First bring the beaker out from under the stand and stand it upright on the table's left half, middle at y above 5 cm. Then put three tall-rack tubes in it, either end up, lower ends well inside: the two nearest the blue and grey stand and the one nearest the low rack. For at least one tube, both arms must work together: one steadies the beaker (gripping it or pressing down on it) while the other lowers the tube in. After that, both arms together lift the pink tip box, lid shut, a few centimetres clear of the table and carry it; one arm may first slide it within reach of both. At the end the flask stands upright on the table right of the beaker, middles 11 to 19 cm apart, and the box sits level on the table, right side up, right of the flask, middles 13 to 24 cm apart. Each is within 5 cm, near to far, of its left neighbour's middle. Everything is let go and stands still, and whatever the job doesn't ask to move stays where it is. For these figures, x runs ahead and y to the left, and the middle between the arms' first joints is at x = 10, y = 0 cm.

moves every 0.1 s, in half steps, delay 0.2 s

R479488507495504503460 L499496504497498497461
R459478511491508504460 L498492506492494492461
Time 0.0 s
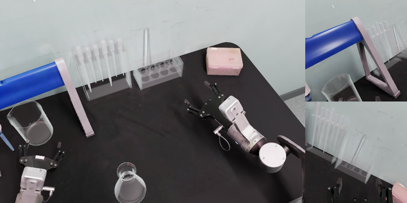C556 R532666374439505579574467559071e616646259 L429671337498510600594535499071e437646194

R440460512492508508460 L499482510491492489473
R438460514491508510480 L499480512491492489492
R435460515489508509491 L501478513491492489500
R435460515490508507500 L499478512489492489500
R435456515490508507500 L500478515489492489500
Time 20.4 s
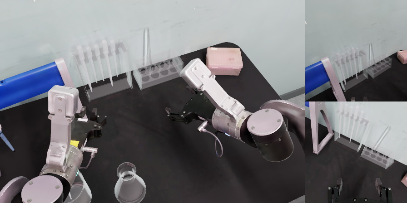C556 R518647355448553567569480569070e624625280 L464640343506537593599507491018e430637212

R541532553505512489500 L505486572507466496500
R539532553505512489500 L500492573510466494500
R537530552507512490500 L495494571509466496500
R535530552507510490500 L493500571507468496500
R535532552505510491500 L490500572507468496500
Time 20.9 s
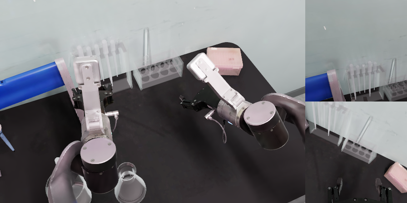C556 R529654369461553575574469560070e623624281 L463638361476530592597505524018e450643230

R537532552505512491500 L488502571507468496500
R535532552505512489500 L489502570507470498500
R535532552505512489500 L479506567503482497500e530440564
R537530552505510491500 L471508565501494498500e508438554
R537530552505510491500 L475496537
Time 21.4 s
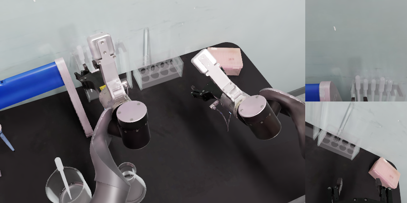C556 R539661383474552581576459551070e620624283 L459641378452526584587501550018e466636247

R537530552505512489500 L495492511
R531528546505510491500 L505494504
R526524541504508493500 L503494503
R522520533504506493500 L503494503e485486508
R510512517 L503494503e481484507
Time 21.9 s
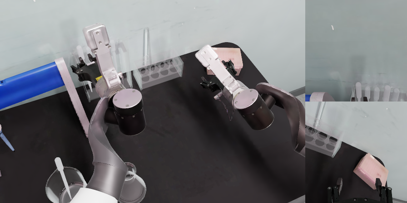C556 R549668396486549586577450541070e615625286 L456642384450526583586501551018e467629253

R507512512501504498500 L497488503
R508512515501504498500 L499490504
R506510514501502496500 L499494502
R505508512 L499494502
R503508511502502499500 L499494502e488488505
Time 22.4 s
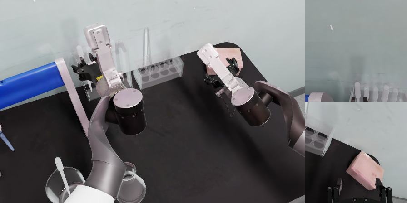C556 R553671401492548587576447537070e612625287 L456641384450526583586501551018e465627254

R506508510e488510499 L499494502e486486506
R504510509501502498500 L498488501
R506512508 L499492502
R503510505 L499494502
L499494502
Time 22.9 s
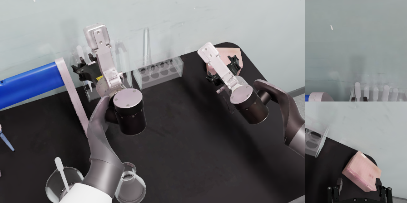C556 R555672404494547588576445534070e610626287 L456642384450526583586501551018e463626254

R496502499 L501494502
R494502498 L501494502
R494502498 L501494502e495490505
R496502499 L501492502e495492505
R496502499 L498490501
R496502499 L498492501
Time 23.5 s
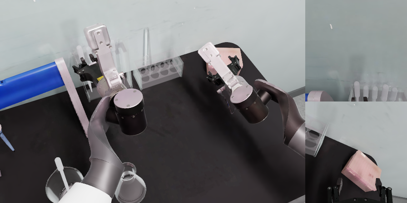C556 R555673405495547588576445534070e609626288 L456642384451526583586501551018e462625254

R496502499 L498494501
R496502499 L499494502
L499494502
L499494502
L499494502
L499494502
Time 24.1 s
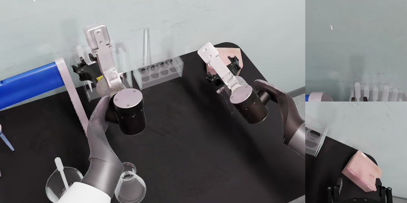C556 R555673405494547588576445534070e609626288 L456641384450526583586501551018e462625254

L499494502
L500496500
hold
hold
hold
hold
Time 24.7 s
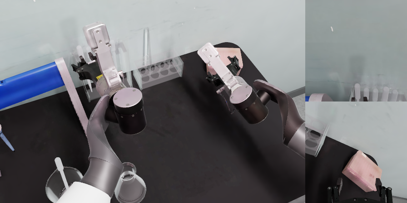C556 R555673405494547588576445534070e609626288 L456641384451526583586501551018e462625255

L489506511501498498500
L477512523
L478510527
L483506524
L490504522
L494500513
L497500512
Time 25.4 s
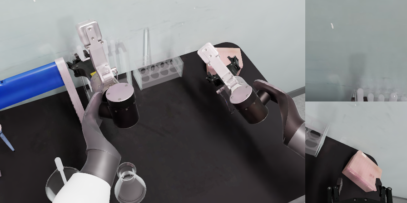C556 R555673405494547588576445534070e609626288 L451643390450526583585500552018e465621257

L496500513
L494500513e511474513
L494500513e511472513
L494498513
L497498512
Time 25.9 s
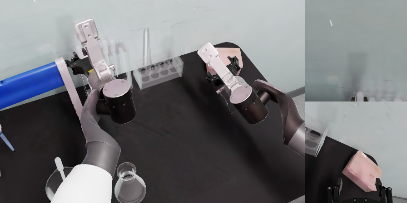C556 R555673405494547588576445534070e609626288 L449645392450527582585499552018e468617260

L500498506
L503498503
L504498501
L504498501
hold
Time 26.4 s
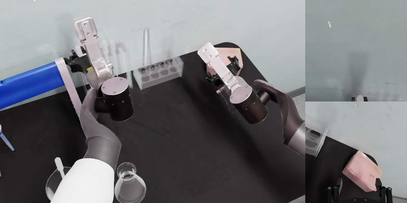C556 R555673405494547588576445534070e609626288 L448644394450526582585500552018e470614262

hold
hold
L500500500499500502482
L502500501499500502482
L502500501500500500491
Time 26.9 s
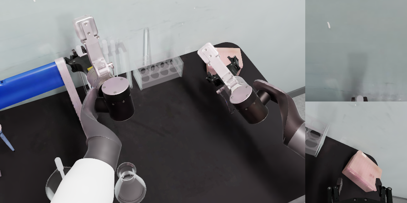C556 R555673405494547588576445534070e609626288 L449644394450526583585500552014e470614262

L504498501500500500493
L502498501500500500493
L502498501500500500493
L507490483500492500493
L512482464500486500493
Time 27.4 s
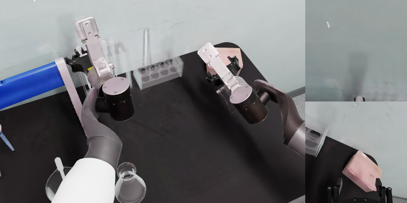C556 R555673405494547588576445534070e609626288 L449644394450526582585500552007e470614262

L523478457501486498493
L522476452501486498493
L525460457502496501493
L525448461500504500493e445510480
L522440460501508498493e443504482
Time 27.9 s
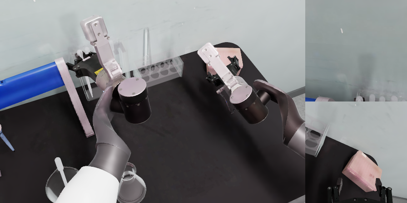C556 R555673405494547588576445534070e609626288 L452638384440526576579501562007e466619259

L522428465503510503493
L514458479502506501493
L504488493
hold
hold
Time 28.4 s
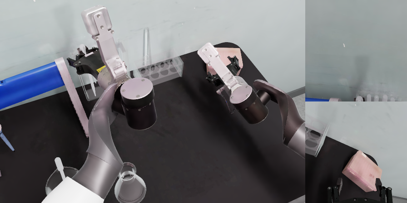C556 R555673405494547588576445534070e609626288 L457626377444525579582500557007e455620255

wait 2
L505490476501506498493
L511480455501514498493
L512472443502518501493
L512472437502518501493
L512470435501518498493e460532449
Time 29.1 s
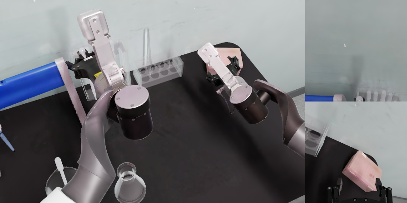C556 R555673405494547588576445534070e609626288 L459623370450526583585500552007e450623250

L512470437501518498493e468534450
L513470437502518499493
L514472435502518499493
L514470435502518499493
L513468437500518500493
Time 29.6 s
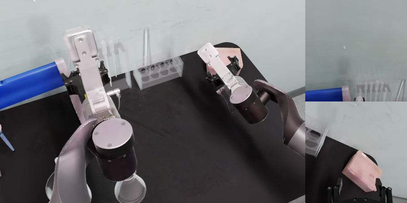C556 R555673405494547588576445534070e609626288 L462616354464526590593499537007e439629238

L510470436500520500493e475518449
L506470435502520499493e475518441
L494482432503518497493
L486486432502520499493
L475494433500520500493
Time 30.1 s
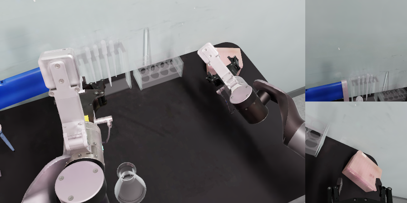C556 R555673405494547588576445534070e609626288 L465609338481526595598498520007e430631224

L464498436501518502493
L457506440502518501493
L452516443500516500493
L445520445499514502493
L446522447498516501493
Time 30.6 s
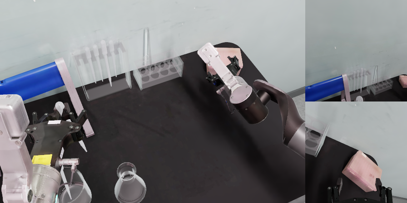C556 R555673405494547588576445534070e609626288 L459608322500524597600496501007e416620198

L447530452498514501493
L446540456498512501493
L458564465496508499493
L463578475496506501493e506420502
L471584484498502493493
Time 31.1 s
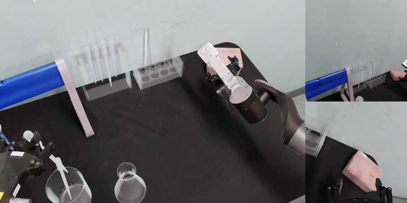C556 R555673405494547588576445534070e609626288 L447613310514521597599494487007e410586173

L475576493500500492493
L481576495501500490493
L483574495501498490493
L491548495500498492493
L493542496500500494493
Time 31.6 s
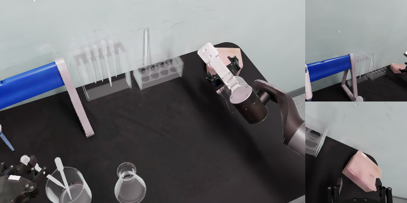C556 R555673405494547588576445534070e609626288 L441631307517520597598489485007e410585173

L492544498502500494493
L490548497500498494493
L496528499
L496522499501500496493
L497524497
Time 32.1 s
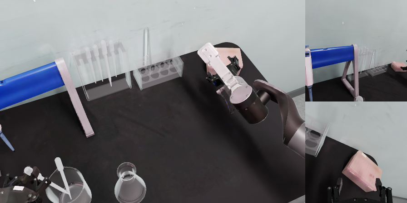C556 R555673405494547588576445534070e609626288 L439642307517519597598485486007e410595173

L495526496
L499520498501500496493
L498516499
L498518499
L498516499
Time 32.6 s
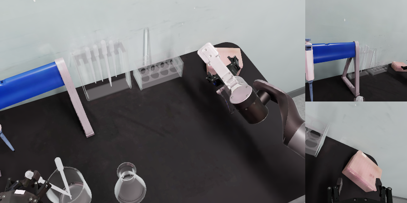C556 R555673405494547588576445534070e609626288 L438646306517517597597482486007e411599172

L499516498501502498493
L501510498
L500506500
hold
hold
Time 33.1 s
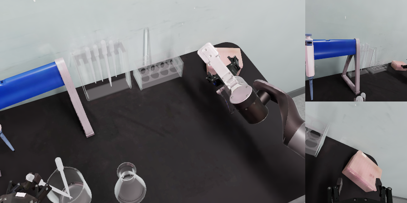C556 R555673405494547588576445534070e609626288 L437649306518517597597481485007e412602172

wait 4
L500500500500500500514
L500500500500500500513
L500500500500500500510
hold
hold
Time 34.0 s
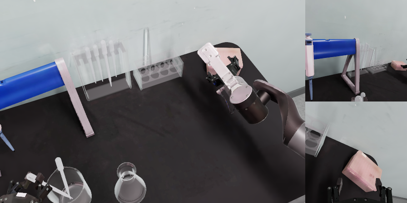C556 R555673405494547588576445534070e609626288 L437650306518517597597481485018e412602172

hold
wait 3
L497478489
L496454478
L500442477499498502500
L508442479
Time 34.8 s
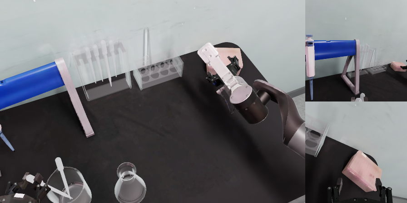C556 R555673405494547588576445534070e609626288 L437646305518517597597480486019e411599172

L527458508496492505500
L543478533494486507500
L553474546499486502500
L550472550501484502500
L547472555502484501500
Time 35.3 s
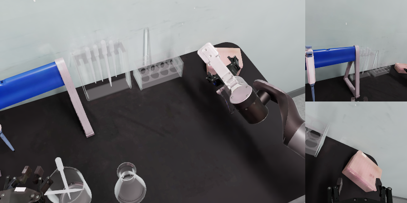C556 R555673405494547588576445534070e609626288 L442638306509522597599485494019e411593174

L550474558502486501500
L543480560502486501500
L540486563502486501500
L532494565499488502500
L529496566499490502500
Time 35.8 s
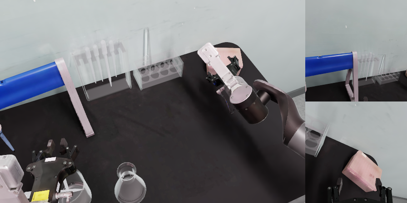C556 R555673405494547588576445534070e609626288 L452634320494523597599489509019e419626185

L520498568499488502500
L516504569499488502500
L513506570499490504500
L514508568499490504500
L512506568499490502500
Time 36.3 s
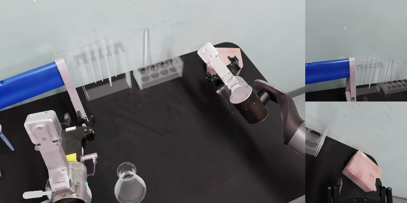C556 R555673405494547588576445534070e609626288 L457635337483524596598492520019e430639207

L512506568498490501500
L510506567497488503500
L512506568499488504500
L512508568499490504500
L512508568497490503500
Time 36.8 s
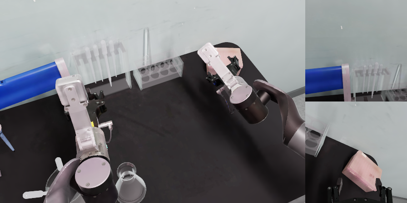C556 R555673405494547588576445534070e609626288 L460637354472525593595495530019e441640225

L510508567497488503500e557488564
L512506568499488502500e559482562
L508504540500494500500
L505502535499496502500
L501506542498494501500
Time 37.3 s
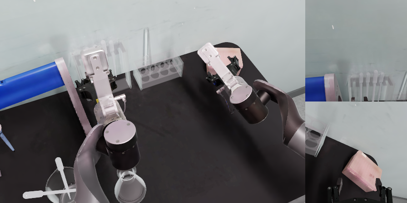C556 R555673405494547588576445534070e609626288 L462640370463525590592498538019e453637240

L505506543498494501500
L502500523
L497502518
L493504519
L493504519e496478515
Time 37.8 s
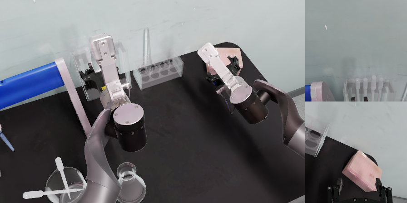C556 R555673405494547588576445534070e609626288 L463641378460526588591500542019e459633247

L494504515e494478515
L490500514
L490504514
L494504513
L495502511
